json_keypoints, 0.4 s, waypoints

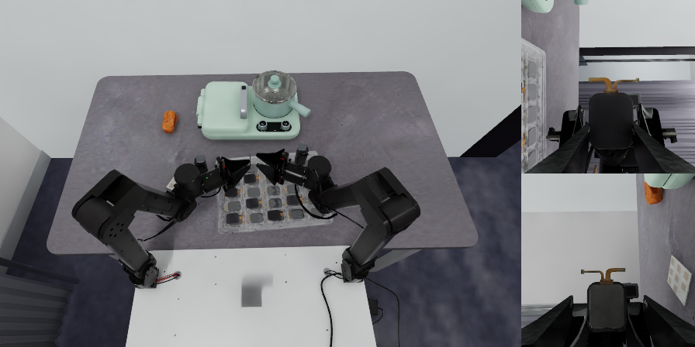R 302 -32 171, 42 91 -1, -2 0 -100, 55. L 288 8 172, 45 -89 -1, 1 -1 100, 34. Camera -145 -11 916, 48 -3 -88, -3 -100 2
{"right": {"points": [251.1, -141.0, 172.9, 302.9, -32.2, 208.8, 301.1, -32.5, 133.6]}, "left": {"points": [233.3, 115.0, 173.6, 287.8, 7.7, 198.8, 287.4, 8.3, 145.1]}}

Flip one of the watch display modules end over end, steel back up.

{"right": {"points": [252.3, -140.9, 175.0, 305.3, -33.3, 213.0, 304.9, -33.0, 137.3]}, "left": {"points": [233.5, 115.0, 173.7, 287.9, 7.7, 196.1, 287.7, 8.3, 148.2]}}
